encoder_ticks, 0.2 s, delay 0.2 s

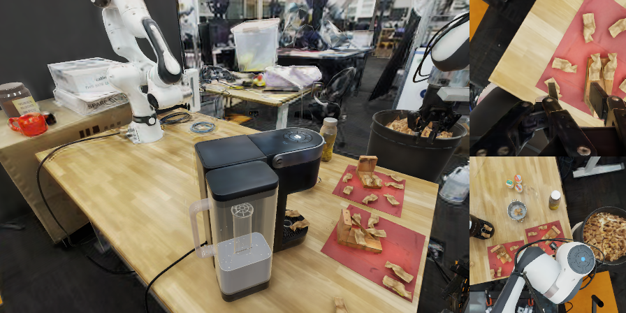R joints -26 7 -7 -133 4 138 7, 427 -279 206, -2 4 -100, 69 72 1, 40. Camera 264 598 542, 69 -52 -50, -61 -79 -2
1751,2127,1963,539,2088,3618,2122,40

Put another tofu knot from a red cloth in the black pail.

1825,1993,2031,295,2055,3751,2102,40
